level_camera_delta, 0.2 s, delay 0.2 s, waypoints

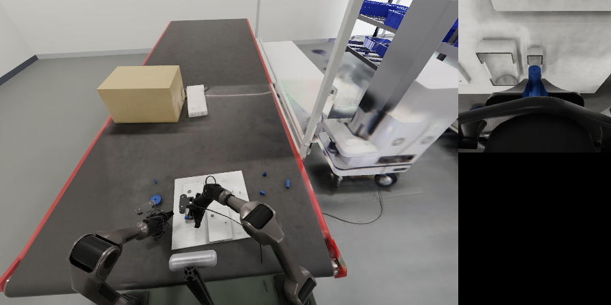R -196 875 436, -48 88 -8, 15 -1 -99, 13. L -360 895 422, -34 82 47, -81 0 -58, 32. Camera 925, -1 72 69, 100 2 0

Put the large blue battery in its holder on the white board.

R500506498500500499487 L500499500501500499468
